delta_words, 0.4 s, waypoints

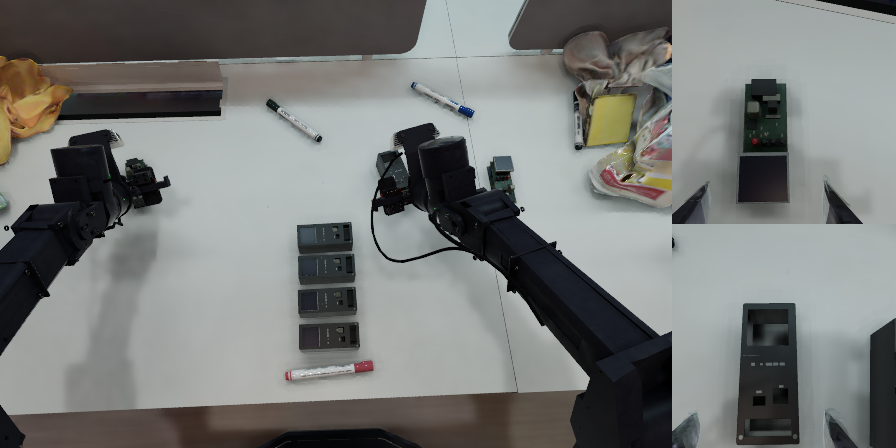R 128 674 355, -20 76 62, 95 0 30, 61. L -356 678 344, -17 77 62, 97 0 26, 55. Camera 756, 1 93 38, 100 -1 0

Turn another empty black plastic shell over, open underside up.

R left 3 down 43 away 11 tipnear 1 open 1 L left 7 down 42 away 11 tipaway 0 open 1
